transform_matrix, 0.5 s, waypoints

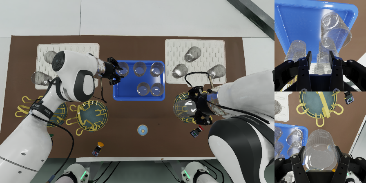R 443 -234 295, -11 12 -99, -99 -15 9, 69. L 632 73 151, 10 -50 -86, 99 9 6, 41. Camera 449 -1 856, 12 -2 -99, -1 -100 2
right matrix: 0.133 -0.985 -0.107 0.443 -0.982 -0.146 0.118 -0.234 -0.132 0.090 -0.987 0.295; gripper: 0.069
left matrix: -0.050 0.994 0.098 0.632 0.862 0.092 -0.498 0.073 -0.504 0.059 -0.861 0.151; gripper: 0.041

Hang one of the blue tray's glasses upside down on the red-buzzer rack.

right matrix: 0.113 -0.988 -0.109 0.451 -0.990 -0.122 0.076 -0.246 -0.088 0.099 -0.991 0.302; gripper: 0.029
left matrix: -0.049 0.994 0.099 0.640 0.868 0.091 -0.488 0.072 -0.494 0.062 -0.867 0.147; gripper: 0.040
